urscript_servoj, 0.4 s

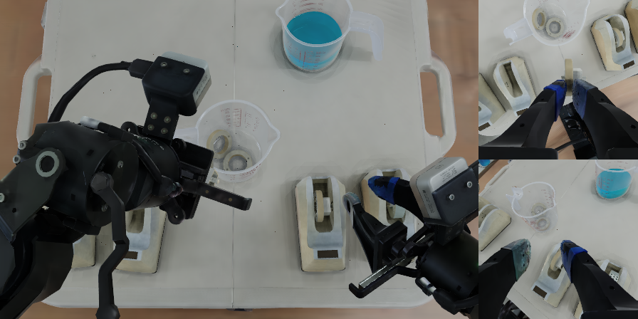R joints -10 43 -17 100 45 16 -15, 291 -115 172, 68 57 -46, 54 -81 -22, 26. L joints -36 -28 44 100 -48 26 81, 307 48 193, 27 -28 -92, -38 -91 16, 6. Camera 157 -10 733, 29 3 -96, 0 -100 -3
servoj([-0.1797, 0.7547, -0.3041, 1.7489, 0.7831, 0.2770, -0.2572]) # right
rq_move(184) # right
servoj([-0.6347, -0.4902, 0.7717, 1.7430, -0.8438, 0.4463, 1.4076]) # left
rq_move(238) # left

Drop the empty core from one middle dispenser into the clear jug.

servoj([-0.1347, 0.6913, -0.3750, 1.5134, 0.5946, 0.5701, 0.1439]) # right
rq_move(181) # right
servoj([-0.6630, -0.5148, 0.8104, 1.7426, -0.8690, 0.4635, 1.3875]) # left
rq_move(255) # left
